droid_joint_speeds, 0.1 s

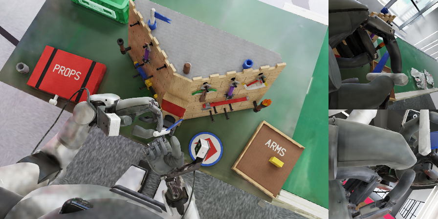R joints 9 5 39 -87 -65 29 -3, 281 -10 258, 12 12 99, 54 83 -17, 21, tips 97 101 120, 79 148 118, 44 105 59, 26 112 67, 5 111 69. L joints -10 1 -19 -109 -3 -47 -4, 267 19 349, -51 -85 -13, -74 51 -43, 9, tips 46 -112 134, 37 -141 127, 12 -108 69, -7 -113 76, -29 -111 74. Camera 183 -33 974, 22 9 -97, 36 -93 0

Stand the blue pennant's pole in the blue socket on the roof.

[-0.01, 0.00, 0.02, -0.03, 0.01, -0.02, 0.01, 0.73, 0.000, 0.000, 0.000, 0.000, 0.000, 0.000, 0.000, 0.000, 0.000, 0.000, 0.000, 0.000, 0.000, 0.000, 0.000, 0.00, 0.00, -0.01, 0.00, 0.00, 0.00, 0.00, 1.00, 0.000, 0.000, 0.000, 0.000, 0.000, 0.000, 0.000, 0.000, 0.000, 0.000, 0.000, 0.000, 0.000, 0.000, 0.000]
